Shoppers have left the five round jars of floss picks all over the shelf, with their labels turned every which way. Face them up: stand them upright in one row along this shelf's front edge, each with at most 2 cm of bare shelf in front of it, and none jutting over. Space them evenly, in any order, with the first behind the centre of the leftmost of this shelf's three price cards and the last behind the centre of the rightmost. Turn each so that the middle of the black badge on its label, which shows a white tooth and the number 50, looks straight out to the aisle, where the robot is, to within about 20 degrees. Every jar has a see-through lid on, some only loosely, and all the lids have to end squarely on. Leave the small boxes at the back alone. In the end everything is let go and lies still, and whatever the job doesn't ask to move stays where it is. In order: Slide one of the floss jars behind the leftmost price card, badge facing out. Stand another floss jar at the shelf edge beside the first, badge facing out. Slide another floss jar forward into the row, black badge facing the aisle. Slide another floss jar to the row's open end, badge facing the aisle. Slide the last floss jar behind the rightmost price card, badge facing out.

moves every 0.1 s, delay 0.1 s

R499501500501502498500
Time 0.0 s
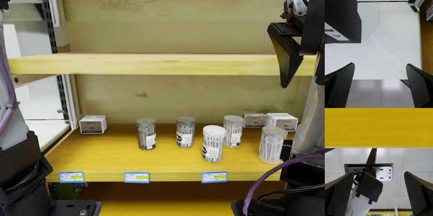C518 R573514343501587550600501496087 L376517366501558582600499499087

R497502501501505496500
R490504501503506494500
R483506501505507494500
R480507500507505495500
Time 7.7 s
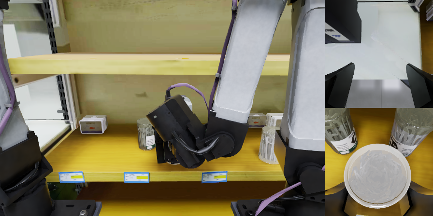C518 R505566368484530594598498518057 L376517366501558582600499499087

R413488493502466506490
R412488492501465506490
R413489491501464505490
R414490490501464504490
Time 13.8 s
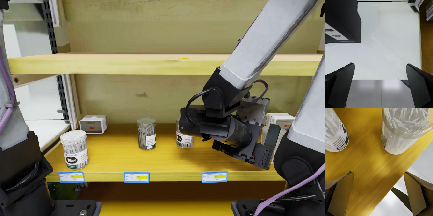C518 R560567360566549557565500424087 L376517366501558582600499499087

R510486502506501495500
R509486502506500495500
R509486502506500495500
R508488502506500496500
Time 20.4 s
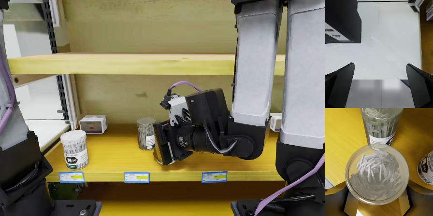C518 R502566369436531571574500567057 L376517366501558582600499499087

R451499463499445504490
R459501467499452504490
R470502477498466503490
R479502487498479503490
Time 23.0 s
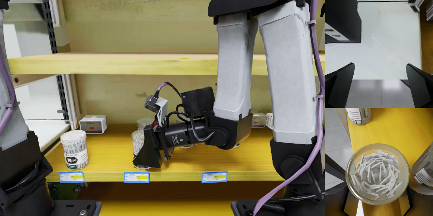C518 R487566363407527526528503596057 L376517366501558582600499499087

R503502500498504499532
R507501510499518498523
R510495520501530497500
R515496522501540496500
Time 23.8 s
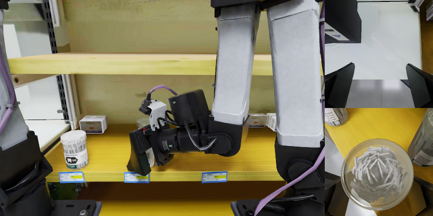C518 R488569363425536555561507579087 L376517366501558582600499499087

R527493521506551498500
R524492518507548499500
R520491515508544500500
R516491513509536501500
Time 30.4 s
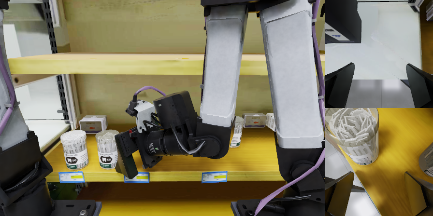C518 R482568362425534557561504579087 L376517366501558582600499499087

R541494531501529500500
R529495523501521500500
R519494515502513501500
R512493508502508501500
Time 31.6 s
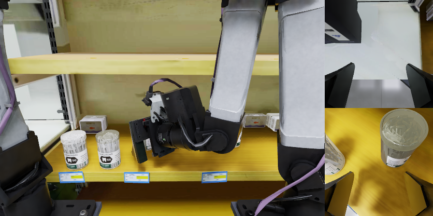C518 R492564371443531576580503559087 L376517366501558582600499499087

R503502499
hold
hold
hold
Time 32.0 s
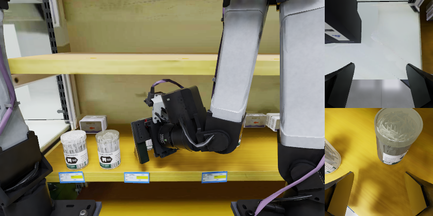C518 R493565371444532577581502558087 L376517366501558582600499499087

hold
R500500509501503501500
R502499519502508501500
R500500534502513502500
R496501546503517503500
R490501546503515503500
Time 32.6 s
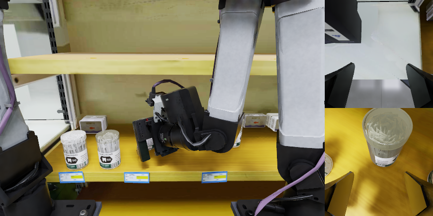C518 R495566376450532581585502552087 L376517366501558582600499499087

R489502538503512503500
R488502527502507502500
R487503520502504501500
R490502514
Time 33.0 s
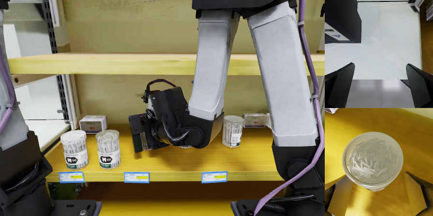C518 R491566386459529587591502542087 L376517366501558582600499499087

R494503509
R497504507
R497503506
R497503506
R497503506
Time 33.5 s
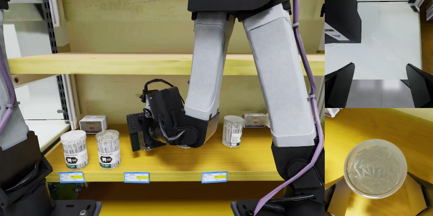C518 R490566387460529587591502542087 L376517366501558582600499499087

R497502506
R497499504
R498497503
R498496502
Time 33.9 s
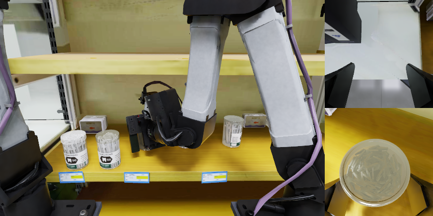C518 R490568388461529587591502541087 L376517366501558582600499499087

R499497501
hold
hold
hold
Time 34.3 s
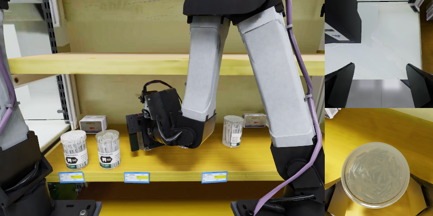C518 R490567388460528587591502541087 L376517366501558582600499499087

hold
hold
R500500500500500500460
R500501500500500500460
R500500499499499499473
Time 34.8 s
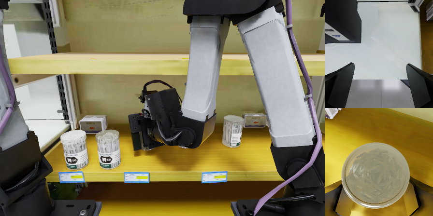C518 R490567388460528587591502541057 L376517366501558582600499499087

R500499498498499498489
R511496494500510498489
R522493491501520499489
R537493474502535498490
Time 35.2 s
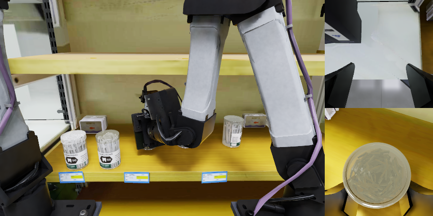C518 R491567389465528589593501537057 L376517366501558582600499499087

R545492457504544497490
R540495451502537498490
R536496455502529498490
R531500466501521500490
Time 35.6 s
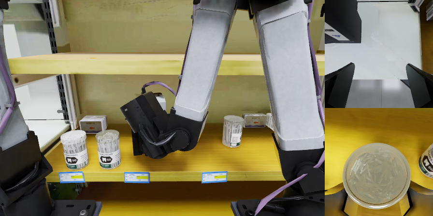C518 R496565375495528596600501505057 L376517366501558582600499499087

R526504472501515500490
R519504481501508499490
R511501486501504498490
R508499491501502497490
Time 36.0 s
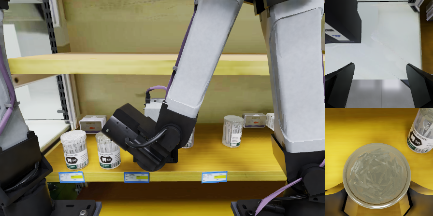C518 R499567369503528596600504495057 L376517366501558582600499499087

R507499493500501496490
R508499495501500495490
R509499495501500495490
R509499495501500495490
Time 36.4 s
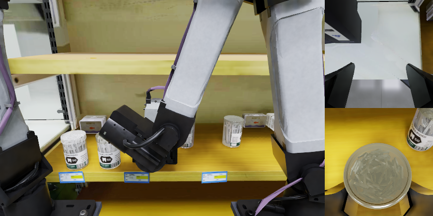C518 R498567368504528596600505495057 L376517366501558582600499499087

R509499495501500495490
R509499496501500495490
R508499497500501496490
R507499498
R505498499
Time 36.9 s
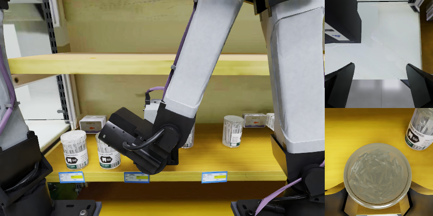C518 R499567367505528596600502495057 L376517366501558582600499499087

R502498500
hold
hold
hold
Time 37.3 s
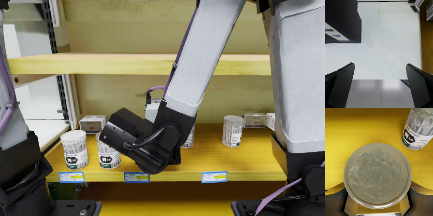C518 R501566367505528596600501494057 L376517366501558582600499499087

hold
R498500500500499501532
R497499500499498501532
R487496498496485501523
R476493496494473501500
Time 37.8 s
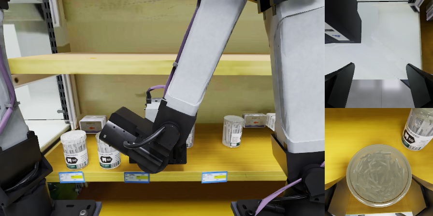C518 R500566367504528596600501495086 L376517366501558582600499499087

R471491494494459501500
R464487493495451503500
R467488493498448504500
R467487490501446505500
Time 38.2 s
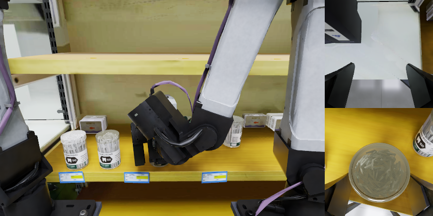C518 R500565365477535591597501525087 L376517366501558582600499499087

R469488487503446506500
R471488484505446507500
R471485482508447509500
R471482480509447510500
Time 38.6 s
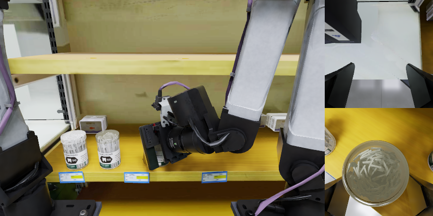C518 R500567366441538571577503563087 L376517366501558582600499499087

R475485481510451509500
R479487483510456509500
R483490484509462508500
R485491485508466508500
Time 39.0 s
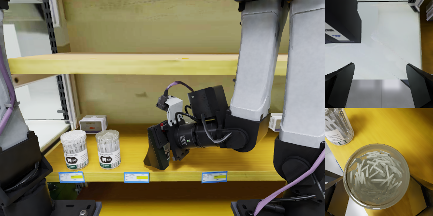C518 R498567366422535551556505583087 L376517366501558582600499499087

R488491491506476507500
R492494498504484506500
R490491500505489506500
R490491500505491505500
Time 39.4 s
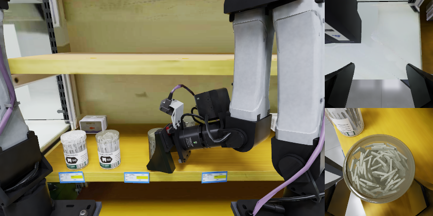C518 R498569365414534539543506590087 L376517366501558582600499499087

R490491498505491505500
R491491498504492505500
R491491498504492505500
R491491498504492505500
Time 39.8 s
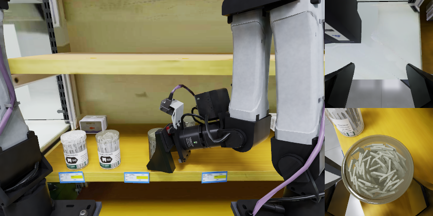C518 R498569365414533538542506590087 L376517366501558582600499499087

R492491499504493504500
R493492499504494504500
R495493499503496503500
R497496499501498502500
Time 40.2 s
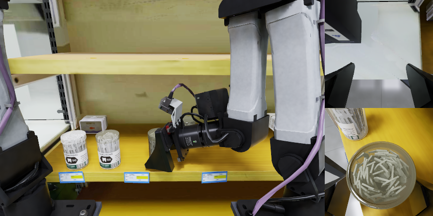C518 R496567365411529534537504593087 L376517366501558582600499499087

R499498500
hold
hold
hold
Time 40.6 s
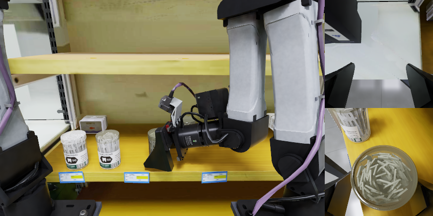C518 R496566364410528533536504593087 L376517366501558582600499499087

hold
R500501500500500499460
R500501500500500500460
R501502499498501498473
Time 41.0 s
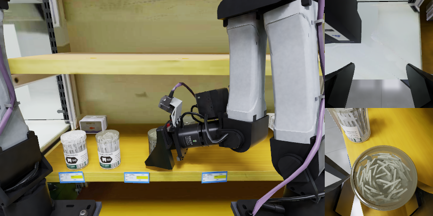C518 R496566364410528533536504593064 L376517366501558582600499499087

R503503497496501497489
R505495510498516500489
R506487523500532502489
R507489525500543502490
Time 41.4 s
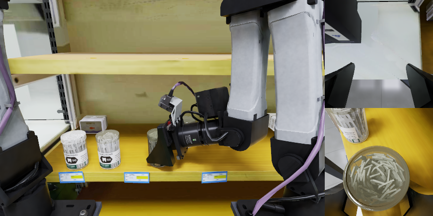C518 R496566366414529541544504590057 L376517366501558582600499499087

R509491522501549501490
R513496518501550500490
R516498516502550499490
R520498514503552499490
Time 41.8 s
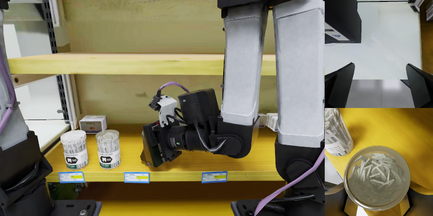C518 R494566367434531569573502569057 L376517366501558582600499499087

R524500511504555498490
R526503506504555496490
R527507502504553495490
R523511500502542495490
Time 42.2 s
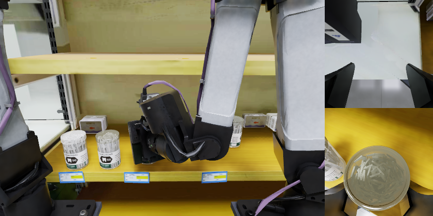C518 R490564367464528589593503537057 L376517366501558582600499499087

R520515498501532495490
R516512499501520495490
R508507499502511495490
R508502498503506495490
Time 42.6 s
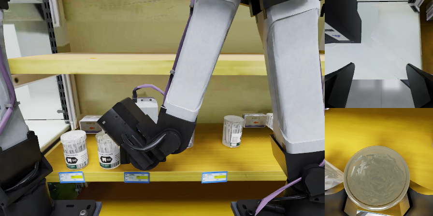C518 R488566367488530595599506511057 L376517366501558582600499499087

R509502498503504495490
R510502497503504495490
R511502497503504494490
R511502497503504494490
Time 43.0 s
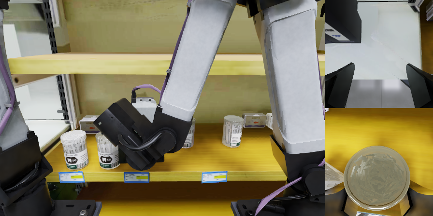C518 R488566367489530595599507509057 L376517366501558582600499499087

R511502497503503494490
R510502498502503495490
R508502499501502496490
R506501500501501497490
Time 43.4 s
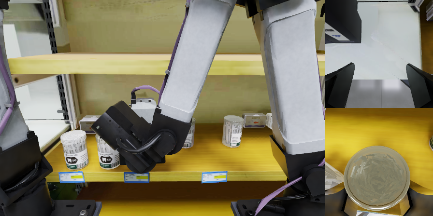C518 R490566367492528596600504507057 L376517366501558582600499499087

R504501500
R502501500
R502502499
R502502499
R501501499
R502502500
R501501500
R501501499
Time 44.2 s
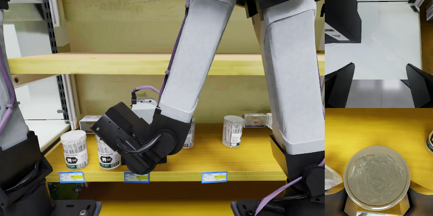C518 R490566367493527596600502506057 L376517366501558582600499499087

R501501499
R501501500
R501502500
R501501497499499500521
R500501495499499500521
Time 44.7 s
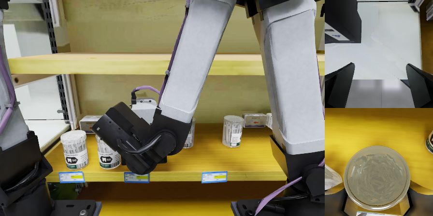C518 R490566367493527596600502507060 L376517366501558582600499499087

R499501482498494502516
R498499469498489504500
R504497463498485504500
R504492463497483505500
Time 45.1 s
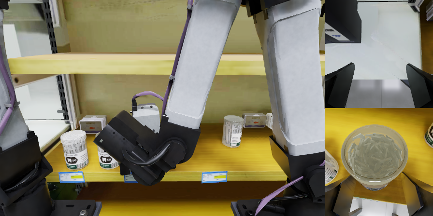C518 R493568360487528595599498514076 L376517366501558582600499499087

R513492473496484504500
R519492481496484504500
R527491498496488504508
R528489509497491504508
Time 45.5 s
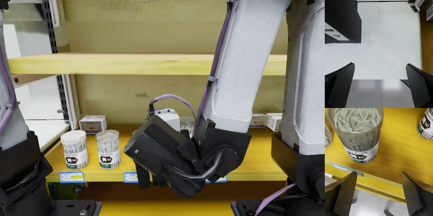C518 R505569352473531591595493531079 L376517366501558582600499499087

R517484526498495507509
R508481538499497508500
R496479543500497511500
R500474555505502511500
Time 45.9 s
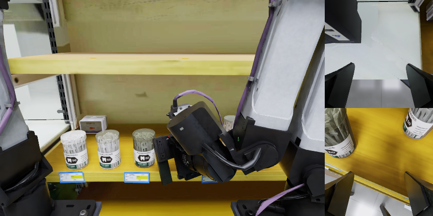C518 R513570355467537587592493538087 L376517366501558582600499499087

R500500500500500500500
R500500500500500500500
R501499505499506503500
R499498505499505504500
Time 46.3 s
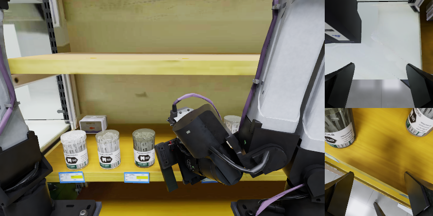C518 R514570355465538586590489541087 L376517366501558582600499499087

R495498501498503505500
R495498501498503504500
R495498501498502504500
R494498501498502504500
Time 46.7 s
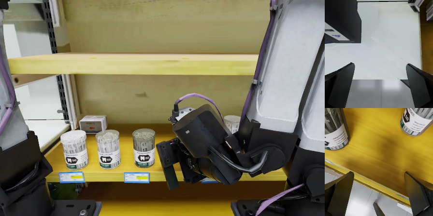C518 R515571356468537587592489539087 L376517366501558582600499499087

R493498501498502504500
R493498500498501504500
R494498500498501504500
R494498500498501505500
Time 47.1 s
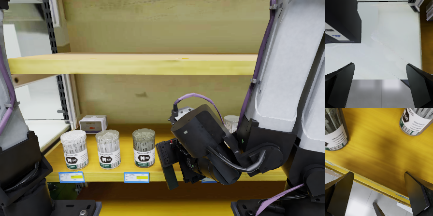C518 R515571356469538587592488538087 L376517366501558582600499499087

R494498500498501505500
R492494501499500505500
R489491501501500505500
R485486501502499506500
R481481502503499507500
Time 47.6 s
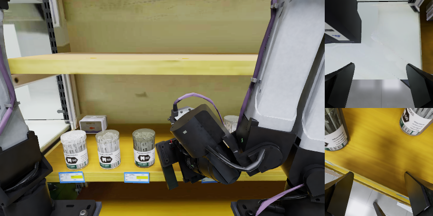C518 R515570356469538587592489538087 L376517366501558582600499499087

R479477502504499508500
R479476502504499508500
R484480504503499507500
R488484506503499506500
